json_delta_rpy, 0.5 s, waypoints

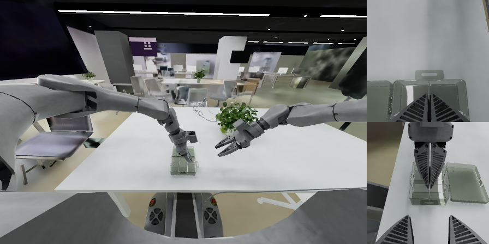R 187 -196 166, 2 71 -71, 100 -3 0, 52. L 194 -38 69, -1 -38 -93, -100 3 0, 1. Base. Camera -240 24 601, 87 -2 -50, -2 -100 2

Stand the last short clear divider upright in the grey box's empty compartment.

{"right": {"rotation": {"roll": -0.1, "pitch": 0.0, "yaw": 0.0}}, "left": {"position": {"x": -0.5, "y": 0.0, "z": -6.0}, "grip": 0.00}}
